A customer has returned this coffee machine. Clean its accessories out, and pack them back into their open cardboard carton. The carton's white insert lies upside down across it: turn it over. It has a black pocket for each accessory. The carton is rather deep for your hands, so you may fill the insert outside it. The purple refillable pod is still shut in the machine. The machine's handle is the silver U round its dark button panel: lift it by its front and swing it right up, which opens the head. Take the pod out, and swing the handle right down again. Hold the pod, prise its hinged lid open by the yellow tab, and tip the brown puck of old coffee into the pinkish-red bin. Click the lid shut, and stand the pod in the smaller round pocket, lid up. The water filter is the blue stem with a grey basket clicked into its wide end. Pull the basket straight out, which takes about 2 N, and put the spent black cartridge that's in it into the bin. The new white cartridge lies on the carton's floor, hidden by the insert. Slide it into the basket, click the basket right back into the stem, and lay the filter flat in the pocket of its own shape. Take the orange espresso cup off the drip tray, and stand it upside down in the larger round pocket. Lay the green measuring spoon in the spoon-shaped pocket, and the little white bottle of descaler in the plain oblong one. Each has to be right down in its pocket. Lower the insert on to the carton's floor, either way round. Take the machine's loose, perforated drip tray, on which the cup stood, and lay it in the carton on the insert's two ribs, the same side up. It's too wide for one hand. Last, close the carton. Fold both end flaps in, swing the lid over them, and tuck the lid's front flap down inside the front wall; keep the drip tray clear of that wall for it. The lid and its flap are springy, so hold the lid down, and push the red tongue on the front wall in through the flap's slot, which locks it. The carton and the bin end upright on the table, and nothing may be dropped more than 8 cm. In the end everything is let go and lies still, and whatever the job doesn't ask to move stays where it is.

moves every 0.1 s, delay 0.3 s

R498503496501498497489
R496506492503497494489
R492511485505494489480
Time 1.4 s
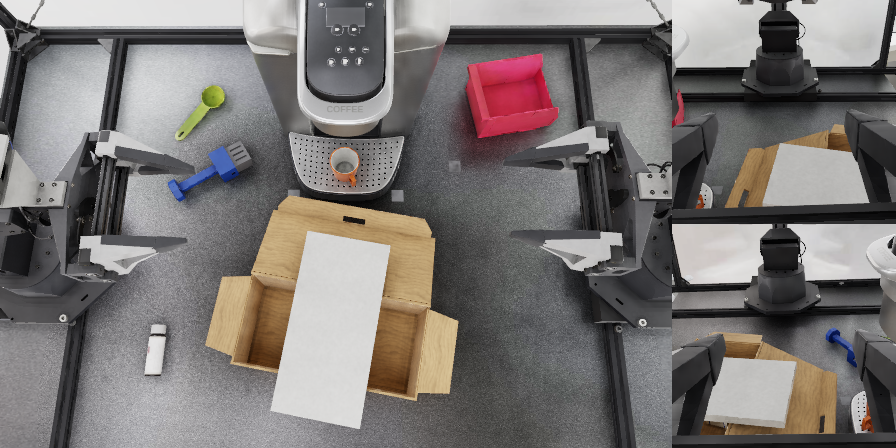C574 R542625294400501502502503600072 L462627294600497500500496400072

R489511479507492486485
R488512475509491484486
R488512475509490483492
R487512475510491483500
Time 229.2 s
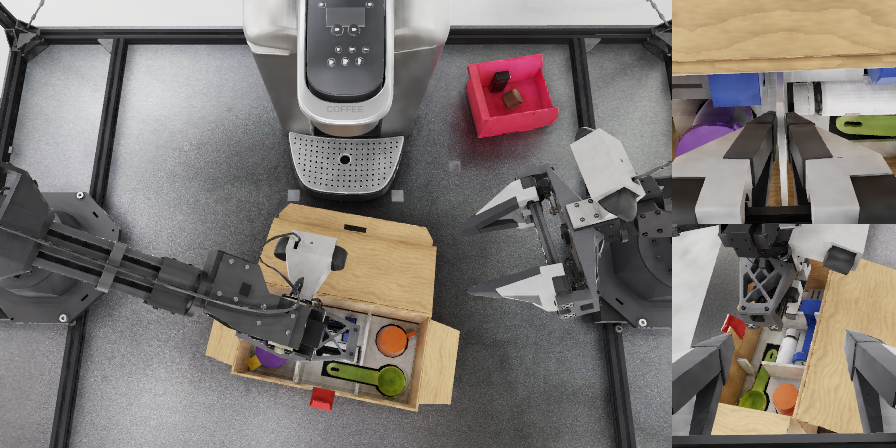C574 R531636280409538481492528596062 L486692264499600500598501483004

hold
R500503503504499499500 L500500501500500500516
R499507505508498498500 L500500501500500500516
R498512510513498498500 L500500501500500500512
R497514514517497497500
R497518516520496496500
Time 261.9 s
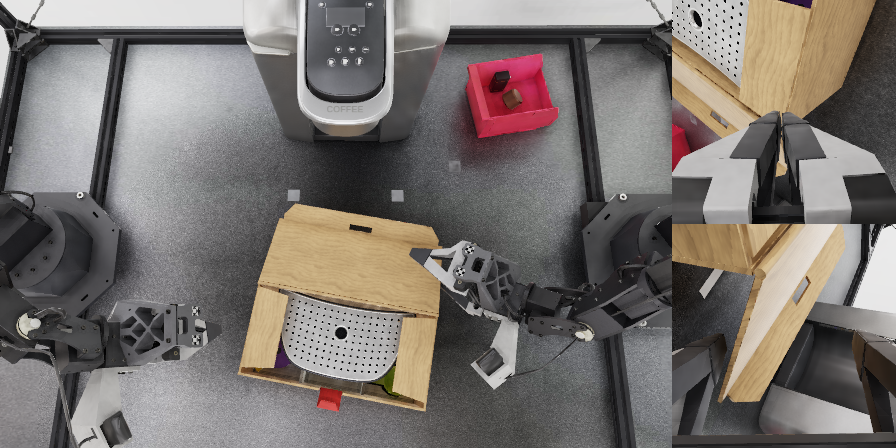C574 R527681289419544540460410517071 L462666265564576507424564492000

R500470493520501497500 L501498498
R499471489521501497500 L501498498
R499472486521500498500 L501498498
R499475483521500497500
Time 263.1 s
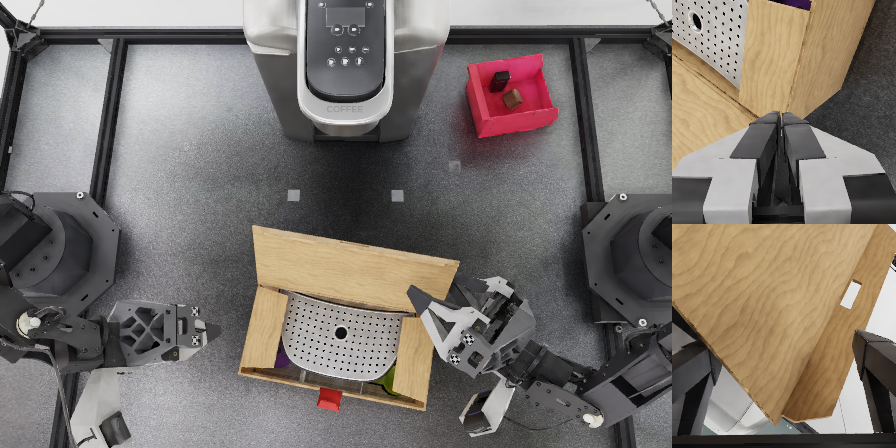C574 R524658277424514563448429453071 L462666264564577506424564492000

R499499483513499498500
R499500485511500498500
R499501486510500499500
R500501487509499499500
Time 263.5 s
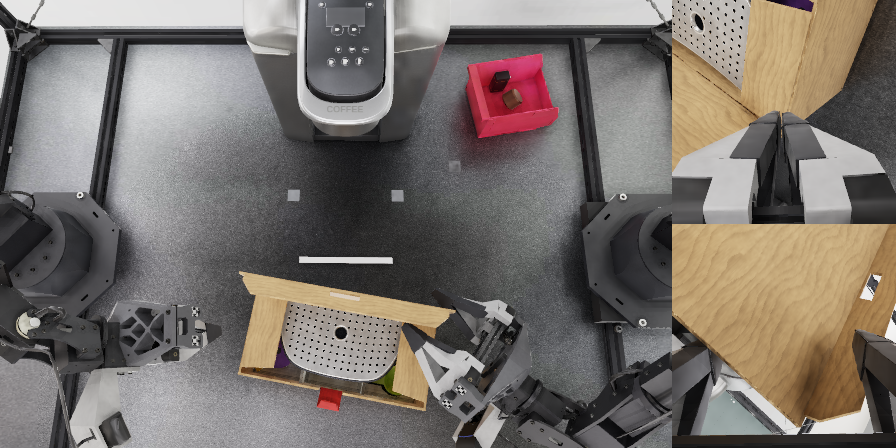C574 R523657270424504565446441440071 L462666264564576506424565492000

R501500489508499499500
R501499489508499499500
R500500489507499498500
R500500489507499499500
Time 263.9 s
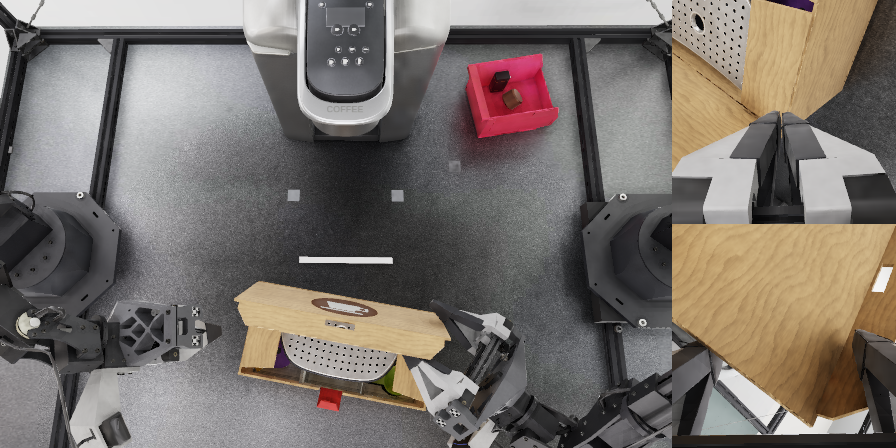C574 R522658267424499565445447435071 L462666264564576506424565492000

R501499491505499500500
R501498493503498500500
R502498494
R502499494
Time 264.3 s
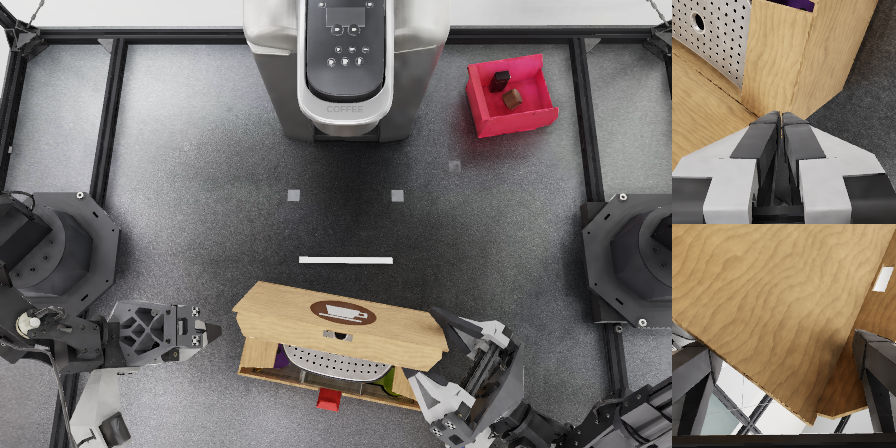C574 R522659265425496566444453432071 L462666264564576506424565492000

R501499494
R502498494
R502498495
R501499498
R501500500
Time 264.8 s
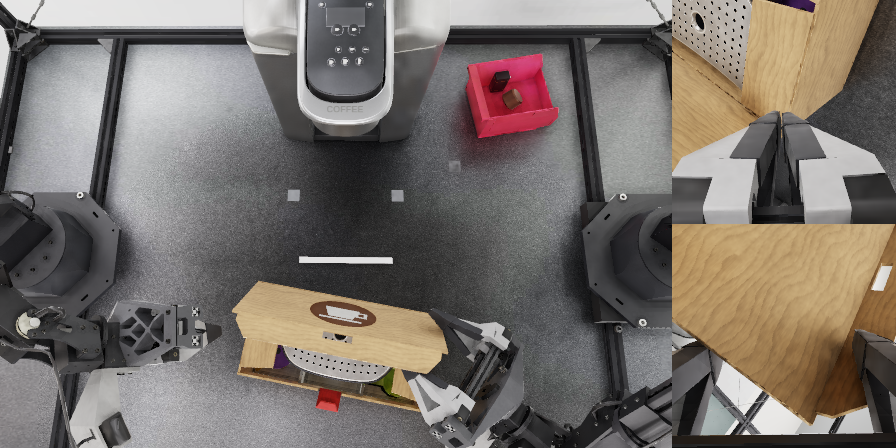C574 R522658264424495565444453431071 L462666264564576506424565492000

hold
hold
R511500499
R521500497
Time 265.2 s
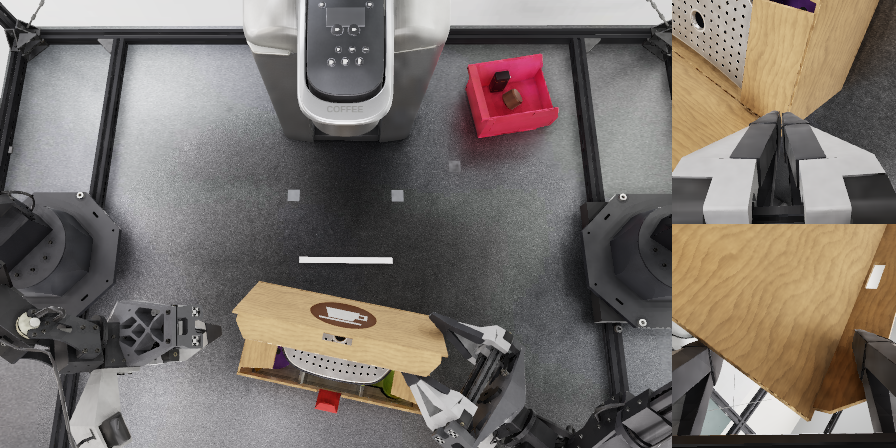C574 R522658263423495564445454430071 L462666264564576506424565492000

R530499490500501500488
R533498485499502500488
R520498476498502501460
R507498469498502501461
R498500465498502500475
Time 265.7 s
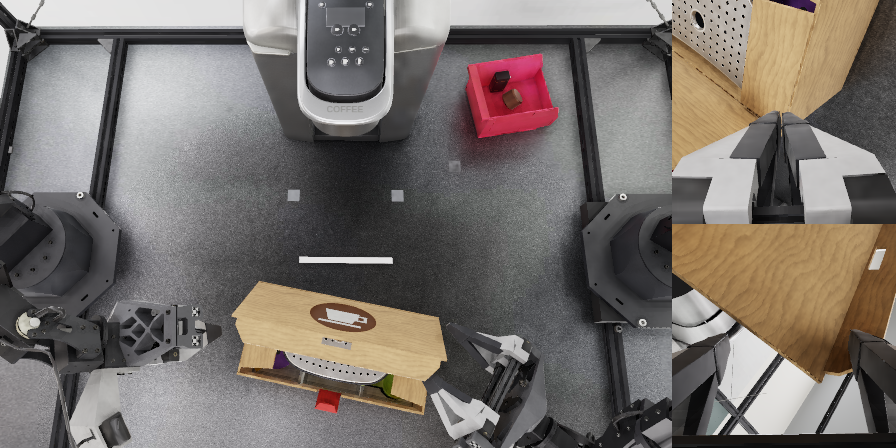C574 R530659259422494563446455429061 L462666264564576506424565492000

R494498469492503502472
R492496473486504505478
R492493483481505507492
R492493491479506508500
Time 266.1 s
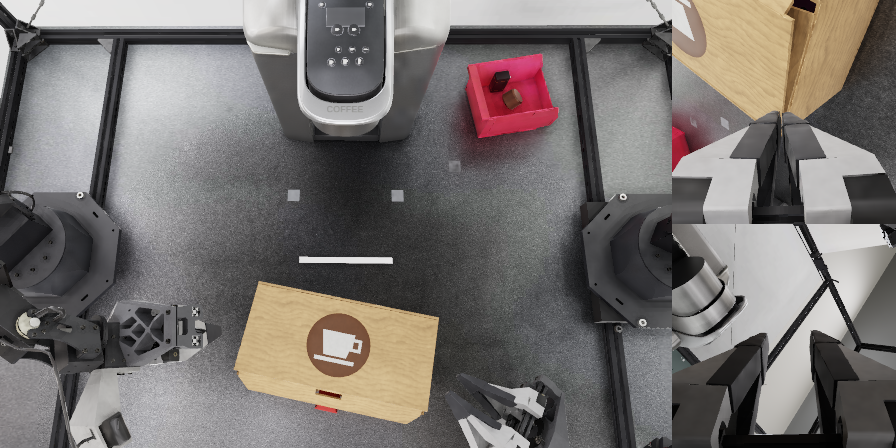C574 R531658247423496563446451431009 L462666264564576506424565492000

R492494494479506508500
R491495496478506508500
R489497496478506508500
R487498496478507508500
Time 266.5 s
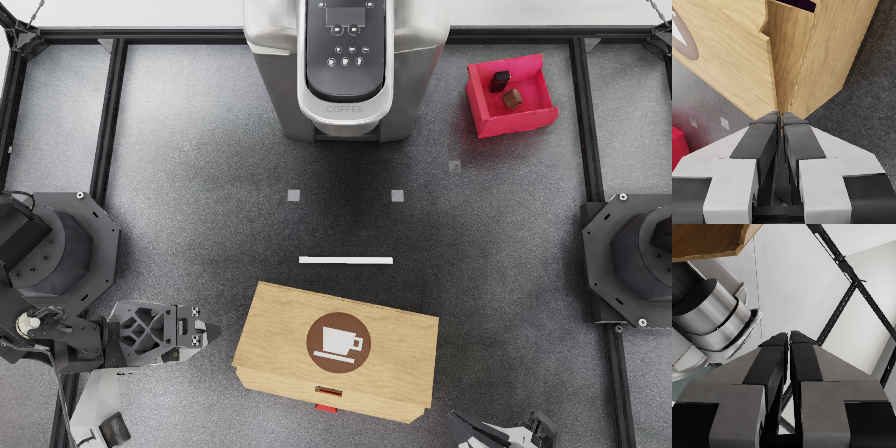C574 R529655241426503567449433446000 L462666264564576506424565492000

R486500496478508508500
R486503495478508507500
R486505495478508507500
R486507495478508508500
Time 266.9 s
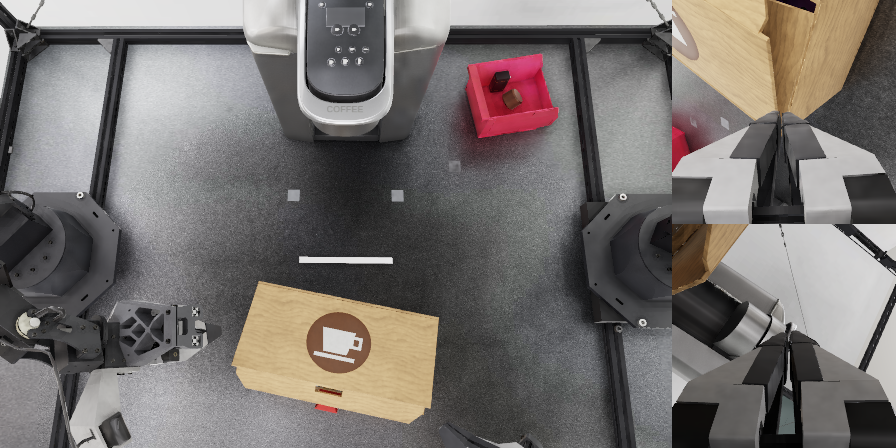C574 R527655237429513569454417468000 L462666264564576506424565492000

R486508495478509508500
R486509494479509508500
R486510494479510508500
R486511494479510508500
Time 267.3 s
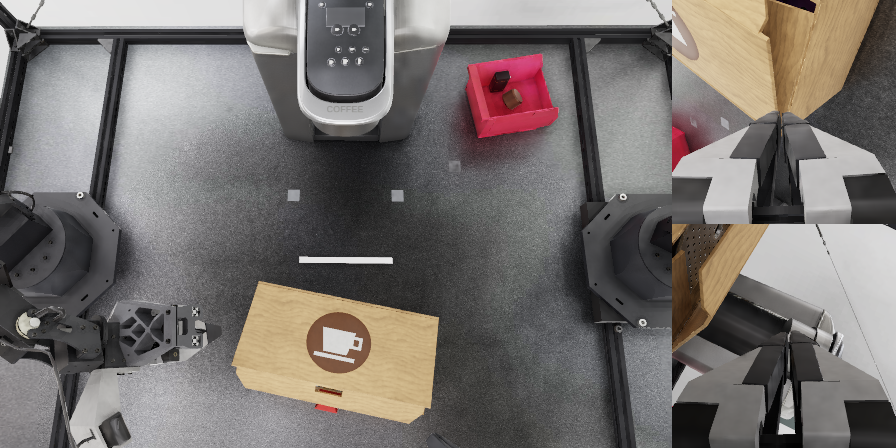C574 R523657234433524570461408493000 L462666264564576506424565492000

R486511495478510508500
R487512495478510508500
R487513496479511508500
R487514497480512508500
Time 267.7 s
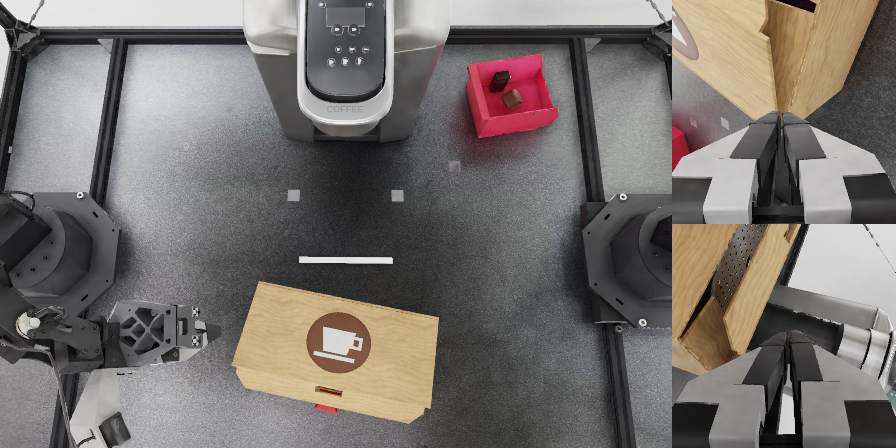C574 R520661231437534570470406519000 L462666264564576506424565492000

R488514497480513508500
R488515497479513507500
R487514498480514507500
R487513499480514508500
